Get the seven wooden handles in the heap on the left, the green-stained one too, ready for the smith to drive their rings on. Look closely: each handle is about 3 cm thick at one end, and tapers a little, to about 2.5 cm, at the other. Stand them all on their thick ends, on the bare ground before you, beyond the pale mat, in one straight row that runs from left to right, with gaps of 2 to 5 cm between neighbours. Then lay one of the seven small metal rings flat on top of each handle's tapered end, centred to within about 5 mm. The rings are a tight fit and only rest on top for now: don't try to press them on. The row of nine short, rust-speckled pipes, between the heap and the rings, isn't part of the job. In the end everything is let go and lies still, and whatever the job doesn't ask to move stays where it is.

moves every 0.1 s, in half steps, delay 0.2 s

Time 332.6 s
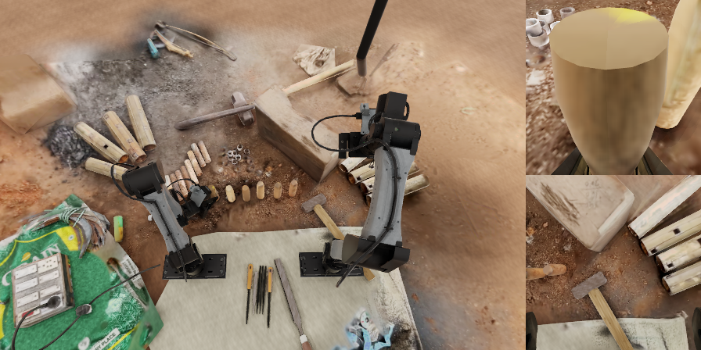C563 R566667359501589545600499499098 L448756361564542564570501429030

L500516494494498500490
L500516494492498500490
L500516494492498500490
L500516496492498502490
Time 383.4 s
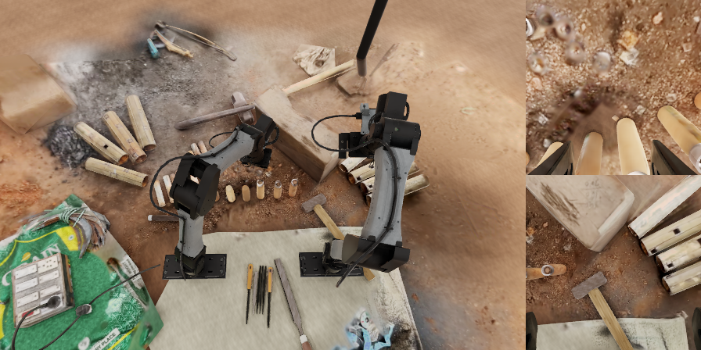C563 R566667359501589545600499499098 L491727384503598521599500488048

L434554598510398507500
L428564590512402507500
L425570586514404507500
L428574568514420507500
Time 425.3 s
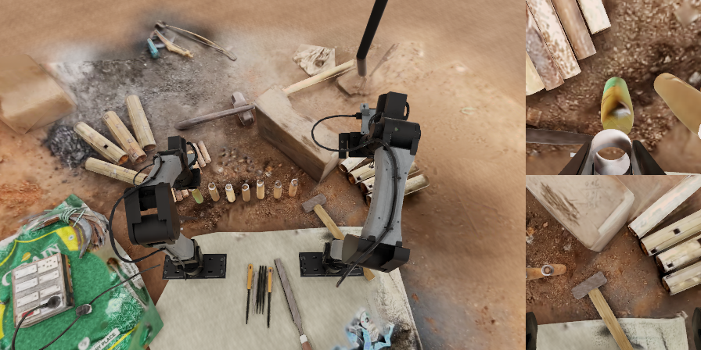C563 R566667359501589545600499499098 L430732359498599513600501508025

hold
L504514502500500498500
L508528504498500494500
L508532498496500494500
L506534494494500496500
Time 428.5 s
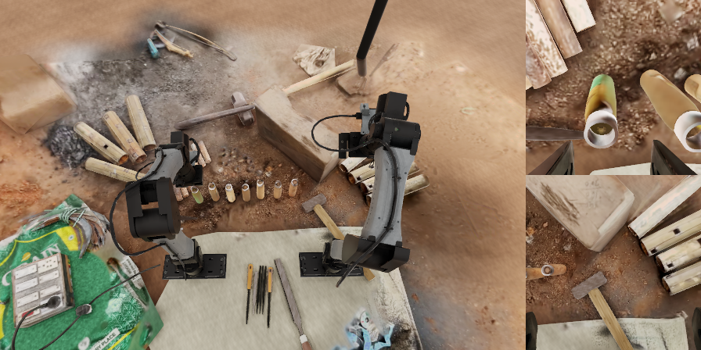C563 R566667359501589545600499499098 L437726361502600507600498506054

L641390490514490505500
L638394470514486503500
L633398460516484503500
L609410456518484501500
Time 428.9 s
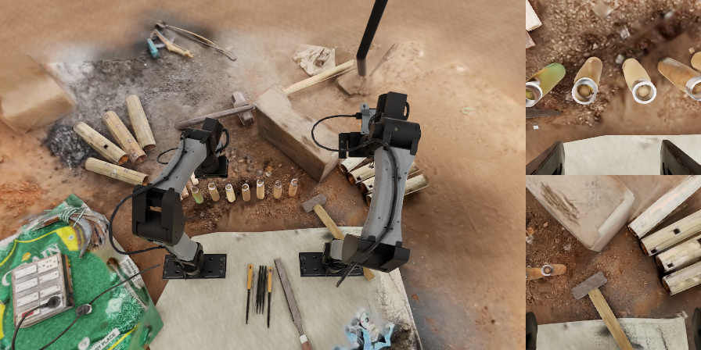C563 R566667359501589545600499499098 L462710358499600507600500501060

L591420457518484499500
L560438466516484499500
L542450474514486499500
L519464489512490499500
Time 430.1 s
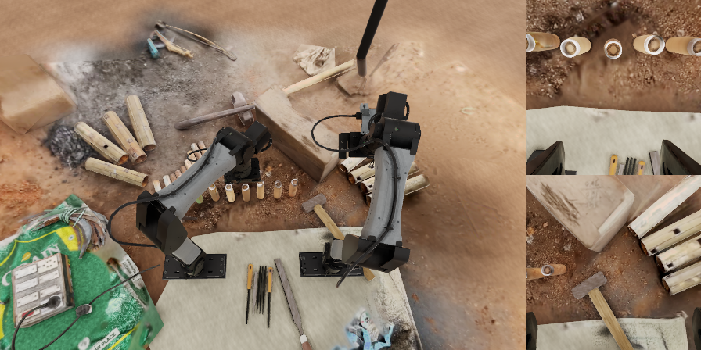C563 R566667359501589545600499499098 L482695348498599515600501508060

hold
hold
hold
hold
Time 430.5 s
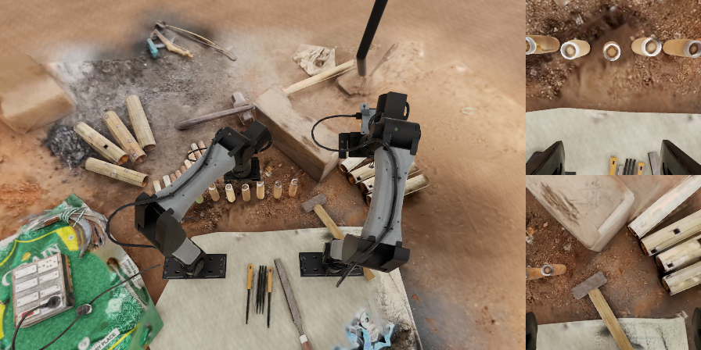C563 R566667359501589545600499499098 L481695348498599516600501508060

hold
hold
hold
hold
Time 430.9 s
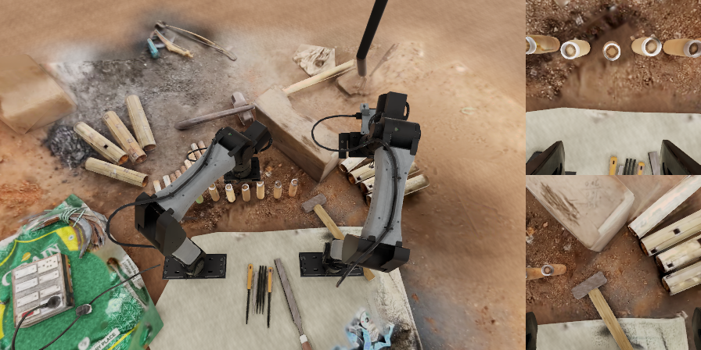C563 R566667359501589545600499499098 L482695348498599516600501508060

hold
hold
hold
hold
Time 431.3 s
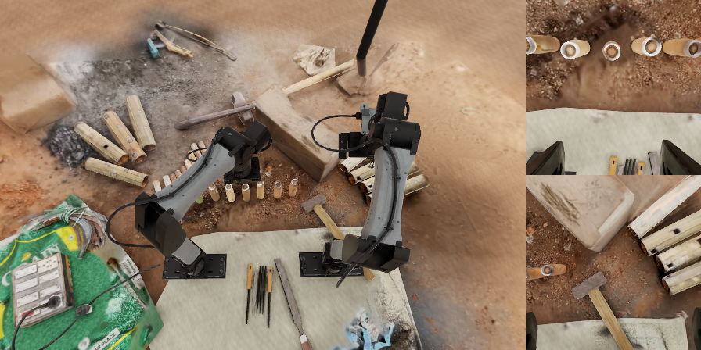C563 R566667359501589545600499499098 L482695348498599516600501508060

hold
hold
hold
hold
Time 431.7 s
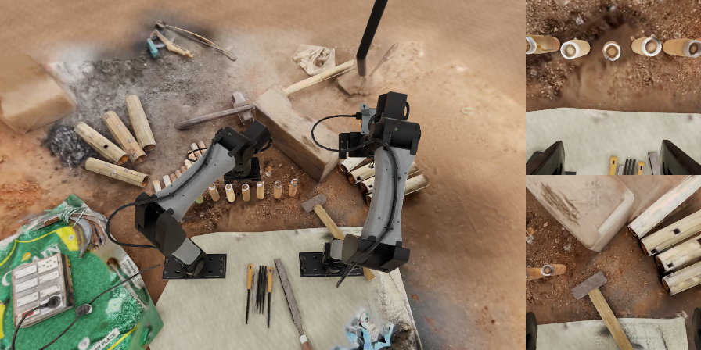C563 R566667359501589545600499499098 L482695348498599516600501508060

done
